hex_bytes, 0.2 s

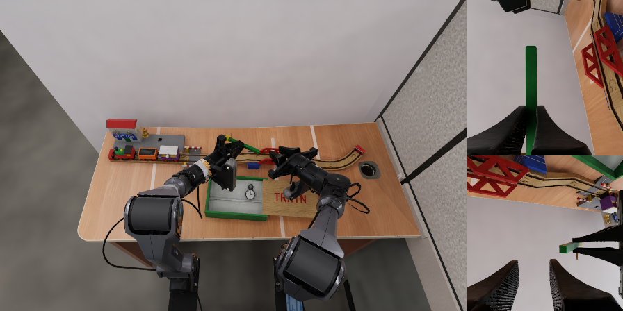R 133 726 432, -54 45 71, -83 -14 -54, 28. L 20 750 471, 73 16 67, -1 98 -22, 9. Camera 921, 0 86 50, 100 0 0

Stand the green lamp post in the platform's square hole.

7FE8047FA7F9806801B758527D08DA7939A7ADFFFF
